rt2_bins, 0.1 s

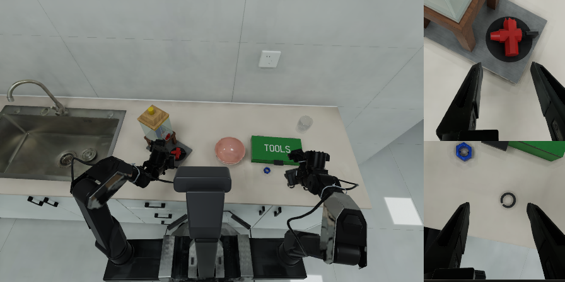R 257 -353 160, 52 2 -86, 21 -97 11, 51. L 356 176 110, 72 -12 -69, -11 -99 7, 47. Camera -95 -14 981, 52 -1 -85, 0 -100 1

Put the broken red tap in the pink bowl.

0 129 125 123 127 136 128 133 134 124 121 134 129 132 143
